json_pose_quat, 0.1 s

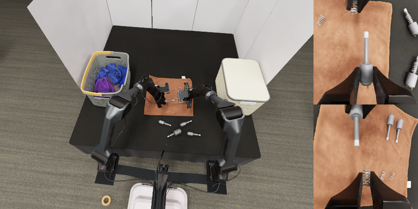R 445 -102 92, 34 41 -85, 89 16 43, 11. L 411 14 80, 3 -49 -87, -99 -13 4, 21. Camera -198 22 1031, 52 3 -85, 7 -100 0
{"right": {"position": [0.445, -0.102, 0.092], "rotation": [0.009, 0.585, 0.763, 0.275], "gripper": 0.011}, "left": {"position": [0.411, 0.014, 0.080], "rotation": [0.180, 0.730, -0.634, 0.177], "gripper": 0.021}}

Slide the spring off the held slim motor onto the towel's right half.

{"right": {"position": [0.481, -0.108, 0.065], "rotation": [-0.091, 0.649, 0.716, 0.240], "gripper": 0.006}, "left": {"position": [0.460, 0.055, 0.061], "rotation": [0.122, 0.727, -0.658, 0.155], "gripper": 0.010}}
